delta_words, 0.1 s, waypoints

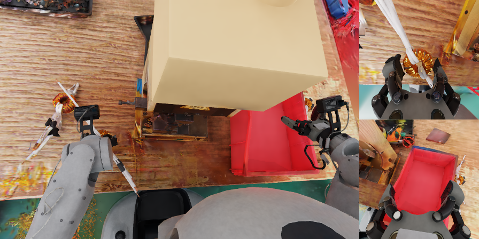R 536 630 229, -24 60 77, 96 0 29, 121. L -88 802 143, -1 94 33, 98 -6 20, 76. Camera 880, 21 94 27, 98 -22 0

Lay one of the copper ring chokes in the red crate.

L right 33 up 5 near 40 tipnear 1 ccw 10 close 40
